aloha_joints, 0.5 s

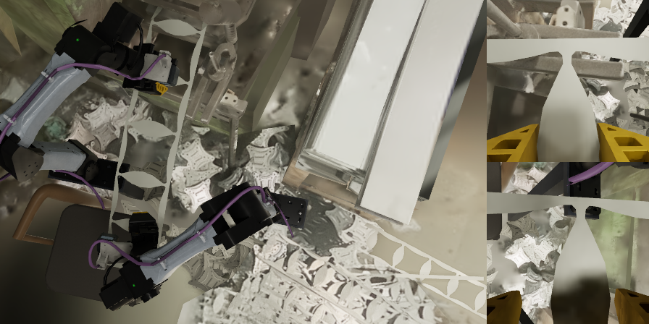R joints 133 101 74 -65 43 35, -126 54 839, 52 45 -73, 81 0 58, 62. L joints -26 78 78 -68 29 62, 226 48 945, 7 -58 -81, -99 3 -11, 36. Camera -109 -204 1969, 17 3 -98, 20 -98 0
[-0.458, 1.361, 1.353, -1.180, 0.513, 1.081, 0.38, 2.318, 1.764, 1.292, -1.136, 0.754, 0.609, 0.67]

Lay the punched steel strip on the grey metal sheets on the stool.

[-0.458, 1.361, 1.353, -1.180, 0.513, 1.081, 0.00, 2.161, 1.478, 1.321, -1.245, 0.542, 0.522, 0.68]
